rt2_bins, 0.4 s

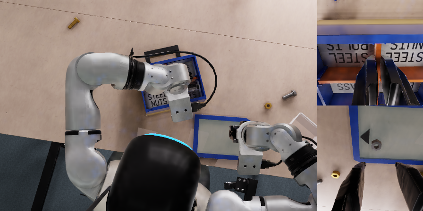R 198 -167 75, 12 3 -99, -27 96 0, 37. L 249 30 61, -1 0 -100, -51 86 1, 5. Camera 56 7 920, 17 6 -98, 30 -95 0

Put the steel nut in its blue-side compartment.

0 129 127 110 128 128 126 138 127 128 128 128 128 128 255
